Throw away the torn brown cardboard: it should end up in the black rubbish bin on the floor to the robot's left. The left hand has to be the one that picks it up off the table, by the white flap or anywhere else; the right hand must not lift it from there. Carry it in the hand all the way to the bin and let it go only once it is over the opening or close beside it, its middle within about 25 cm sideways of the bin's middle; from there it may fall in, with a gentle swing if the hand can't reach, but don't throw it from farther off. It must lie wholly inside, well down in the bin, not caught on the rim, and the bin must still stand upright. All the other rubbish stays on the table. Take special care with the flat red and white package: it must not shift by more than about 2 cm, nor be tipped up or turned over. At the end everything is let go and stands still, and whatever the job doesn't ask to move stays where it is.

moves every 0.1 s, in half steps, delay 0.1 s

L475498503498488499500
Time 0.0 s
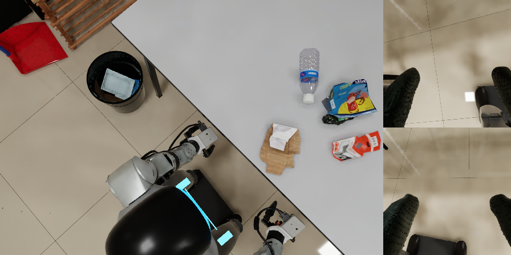C578 R577770239545563564573516433074e531704199 L515789305540578549555522419074e477711268

L452496505497476497500
L423486515496460492500
L416474525497450487500
L400460535497440485500
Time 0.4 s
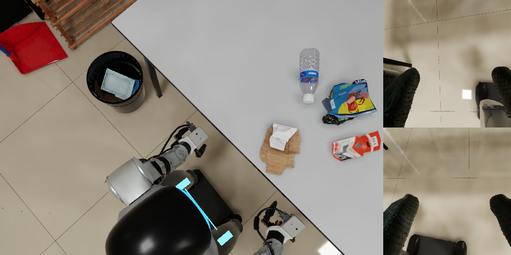C578 R577770239545563564573516433074e531704199 L506789305534579552564521426074e470713263

L392450542497434485500
L392434554501432483500
L391426556504432483500
L392412564505432484500
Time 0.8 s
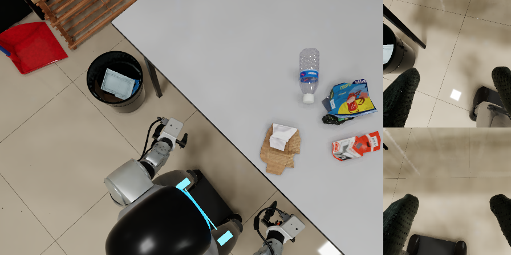C578 R577770239545563564573516433074e531704199 L484781311516577561590513459074e458712254

L393404566507432485500
L406404560507440488500
L417412552506448489500
L436430541505460494500
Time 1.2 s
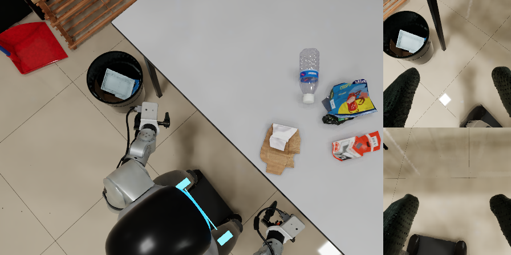C578 R577770239545563564573516433074e531704199 L467765322498574567600506496074e455710251

L452446531504470495500
L468466518504484498500
L479482507503492500500
L487492503
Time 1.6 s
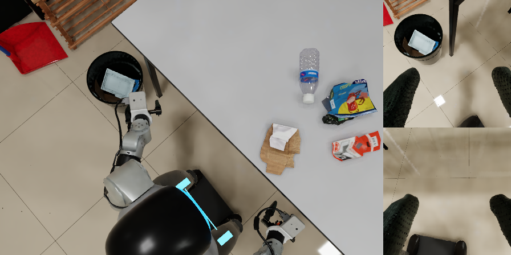C578 R577770239545563564573516433074e531704199 L461757327490573568599503512074e455711252

L490494502
L492496501
L492496501
L493496502
L496496502
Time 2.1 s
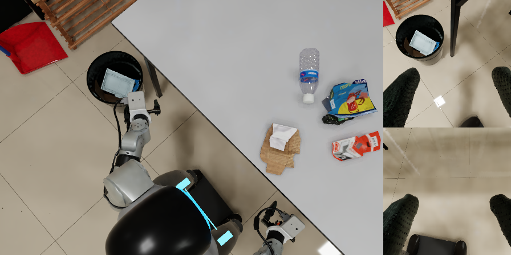C578 R577770239545563564573516433074e531704199 L460757327489573568599503513074e455711252

hold
hold
hold
hold
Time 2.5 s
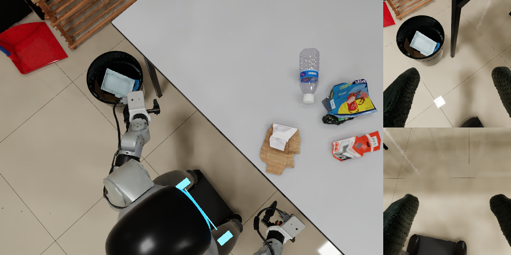C578 R577770239545563564573516433074e531704199 L460756327489572568599503513074e454711252

L501472506507506501500
L502444510512512502500
L516402518521526499500
L528380520525534497500
L553368520531548494500
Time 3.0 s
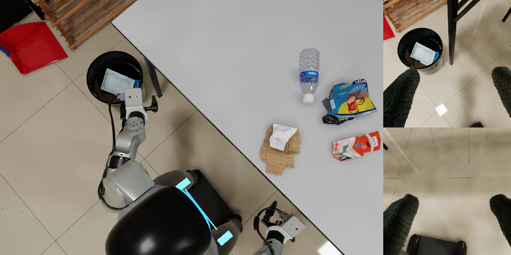C578 R577770239545563564573516433074e531704199 L460745330495566575600504504074e450709251

L567370513528556491500
L584390504523562490500
L593408496517566488500
L602438487510566490500
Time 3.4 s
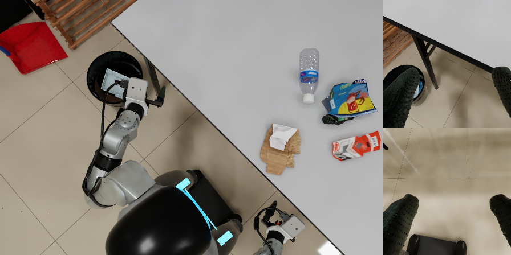C578 R577770239545563564573516433074e531704199 L473723332525553581595502469074e441704255

L605458482505566494500
L615478472501566496500
L623492465498568499500
L630500456497566500500
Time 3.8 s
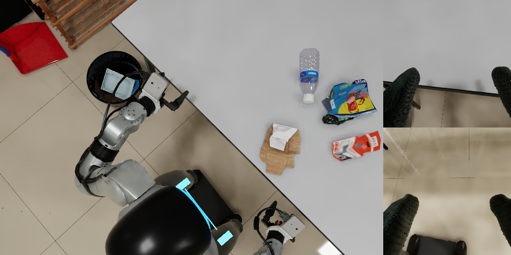C578 R577770239545563564573516433074e531704199 L493715328558548565574501433074e438701265

L635502450499564504500
L637508438499560507500
L636514430500558510500
L634522423500554513500
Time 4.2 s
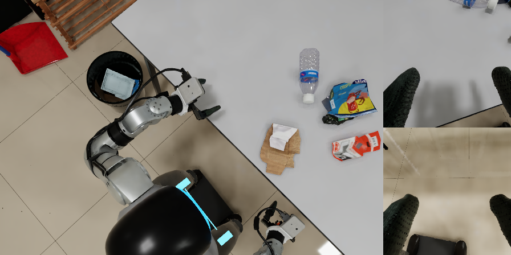C578 R577770239545563564573516433074e531704199 L515713320578548541545502411074e443700277

L631526420500550516500
L628528418502546517500
L625530418503542518500
L610534424505534519500
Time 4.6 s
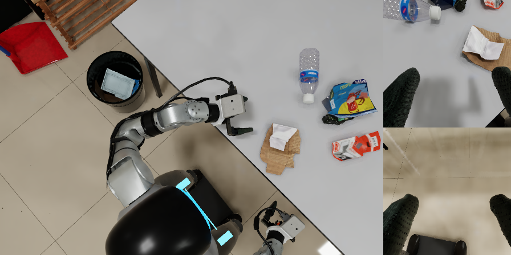C578 R577770239545563564573516433074e531704199 L544715303585552510510504401074e462700289

L597524437507528513500
L569524455506520512500
L555512470507514508500
L534500489506508502500
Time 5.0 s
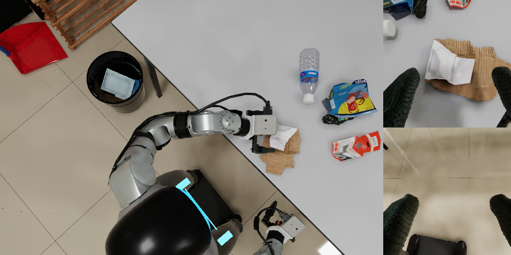C578 R577770239545563564573516433074e531704199 L559720291580559496491506401074e478698291

L520492501
L511488509
L511484509504498495500
L510484510504498495500
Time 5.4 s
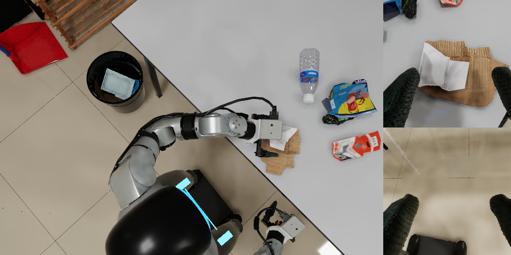C578 R577770239545563564573516433074e531704199 L561721289579561494488506401074e481698291

L510484510504498495500
L509486508
L508490506
L505494504
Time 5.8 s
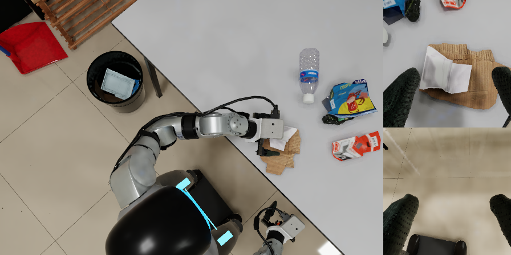C578 R577770239545563564573516433074e531704199 L562720289580560495488508401074e482697291

L502496501
hold
hold
hold
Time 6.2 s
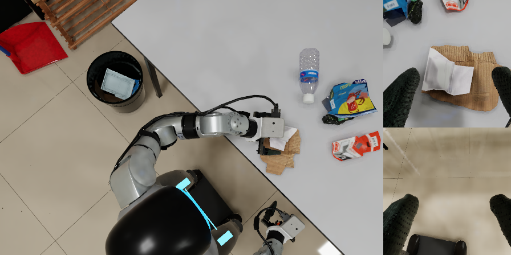C578 R577770239545563564573516433074e531704199 L563719290580560496489508401074e482697291

hold
L512518494500500500488
L526538490500500500488
L532558489502502501493
L530566491
L522558495
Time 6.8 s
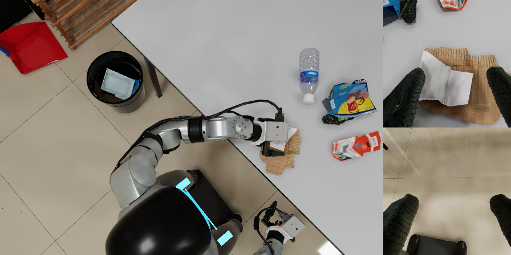C578 R577770239545563564573516433074e531704199 L567725288580559495489507401063e485699289

L515552497
L507534498
L503524497
L501514496500502500484
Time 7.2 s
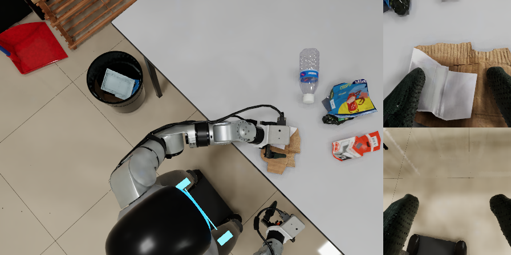C578 R577770239545563564573516433074e531704199 L570732288580559496489508401063e487700286

L498512496499502502484
L497512497500502503477
L497510497500502503484
L497508500500502503478
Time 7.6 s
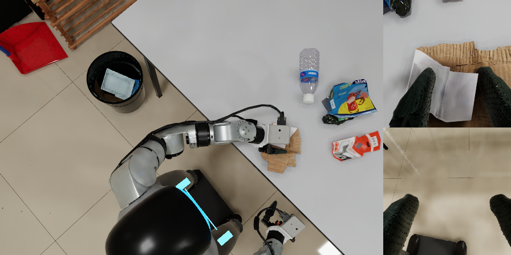C578 R577770239545563564573516433074e531704199 L570733288581558496489508401038e487700286

L496504502500500503485
L496500502499500504481
L496494502499502504487
L499492502497502503485
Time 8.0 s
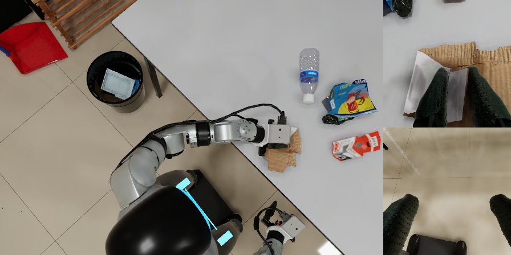C578 R577770239545563564573516433074e531704199 L570732289581559496489509401012e487699286

L499490502499500502491
L500494497
L500496497
hold
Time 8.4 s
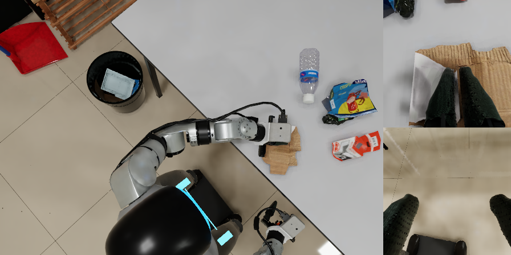C578 R577770239545563564573516433074e531704199 L570731290580560496489509401003e487699287

L501498496
L501498496
L501498496
hold
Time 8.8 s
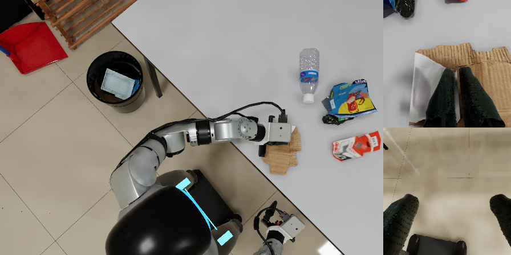C578 R577770239545563564573516433074e531704199 L570731290580560496489509401003e488699287

hold
hold
hold
L497484500500500497497
L496466502
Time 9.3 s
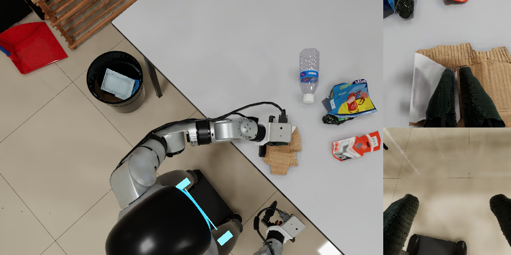C578 R577770239545563564573516433074e531704199 L570730289580559496489508401003e487699287

L488438511499496492497
L481422521498490490497
L462412544497480487497
L444412563496470486497
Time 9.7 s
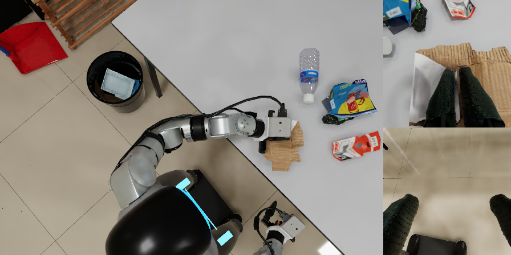C578 R577770239545563564573516433074e531704199 L569722291583556498491509401003e486698289

L422426594496458486497
L412434609496452486497
L406454627497448487497
L401466633498444490497
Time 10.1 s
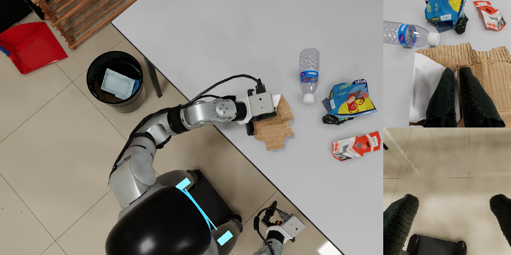C578 R577770239545563564573516433074e531704199 L555708308585550519518507402003e476698292

L397480635498444490497
L393488632498444490497
L383492629499442492497
L379490626500440490497
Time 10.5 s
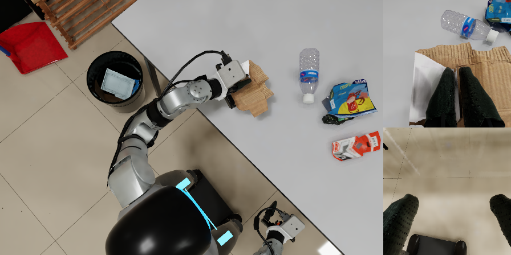C578 R577770239545563564573516433074e531704199 L537705331577546545549504413003e467699291

L366492616501440493497
L357492611503440493497
L347496598505440497498
L342494588505440497497
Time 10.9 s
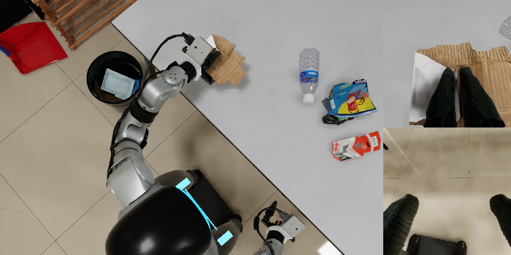C578 R577770239545563564573516433074e531704199 L516704349560543568575500434003e461700289

L336494576507442498498
L332494568507444498498
L327494556507444501498
L323492550507446501498
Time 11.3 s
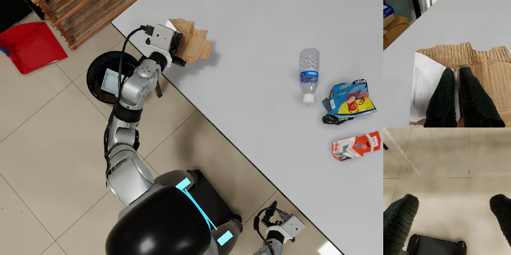C578 R577770239545563564573516433074e531704199 L489703362535540585593499462003e455701286

L321492538507448503498
L317492533507448503498
L322492524507450503498
L319492521506450505498
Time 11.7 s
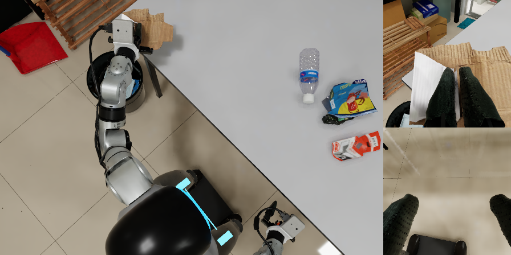C578 R577770239545563564573516433074e531704199 L463703368512537592599498488003e450700284

L320494520505450507497
L320494520505450507498
L335496516502456507498
L349492515501460508497
